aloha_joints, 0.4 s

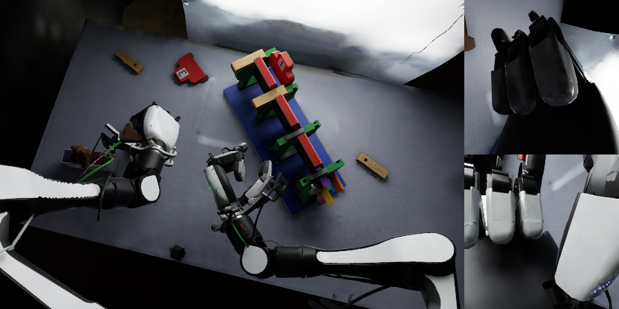R joints -32 -95 42 -114 -59 -45, 382 51 157, 65 -32 -69, -40 -92 5, 45, tips 43 108 72, 47 37 78, 26 78 11, 41 75 -2, 54 74 -18. L joints 54 -53 46 109 54 -32, 387 331 57, -5 13 -99, 99 -14 -7, 77, tips 35 -121 79, 37 -18 82, 23 -72 15, 36 -75 1, 52 -72 -12. Camera 174 47 985, 24 6 -97, 25 -97 0
[0.935, -0.917, 0.798, 1.905, 0.939, -0.562, 0.82, 0.035, -0.121, 0.079, 0.037, -0.018, 0.082, 0.023, -0.072, 0.015, 0.036, -0.075, 0.001, 0.052, -0.072, -0.012, -0.565, -1.665, 0.729, -1.992, -1.023, -0.788, 0.48, 0.043, 0.108, 0.072, 0.047, 0.037, 0.078, 0.026, 0.078, 0.011, 0.041, 0.075, -0.002, 0.054, 0.074, -0.018]

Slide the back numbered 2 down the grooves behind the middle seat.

[1.038, -0.922, 0.783, 1.974, 1.056, -0.657, 0.88, 0.035, -0.121, 0.079, 0.037, -0.019, 0.082, 0.023, -0.072, 0.015, 0.036, -0.075, 0.001, 0.052, -0.072, -0.012, -0.565, -1.665, 0.729, -1.992, -1.023, -0.788, 0.53, 0.043, 0.108, 0.072, 0.047, 0.038, 0.078, 0.026, 0.078, 0.011, 0.041, 0.075, -0.002, 0.054, 0.074, -0.018]
